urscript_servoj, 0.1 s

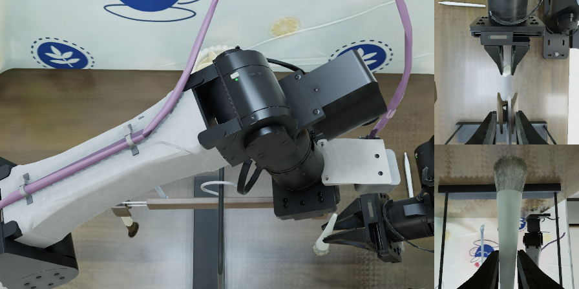R joints -3 63 33 -65 -55 84, 134 -179 137, -1 82 -57, -100 -1 0, 14. L joints -70 119 137 -83 8 17, 134 -132 286, 1 -43 -90, -100 -2 0, 15. Camera -83 -8 808, 48 1 -88, 2 -100 0
servoj([-0.0493, 1.0995, 0.5806, -1.1415, -0.9581, 1.4629]) # right
rq_move(215) # right
servoj([-1.2281, 2.0751, 2.3879, -1.4556, 0.1360, 0.2921]) # left
rq_move(214) # left

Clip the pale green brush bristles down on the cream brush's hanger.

servoj([-0.0452, 1.0887, 0.5764, -1.1429, -1.0020, 1.4823]) # right
rq_move(255) # right
rq_move(255) # left
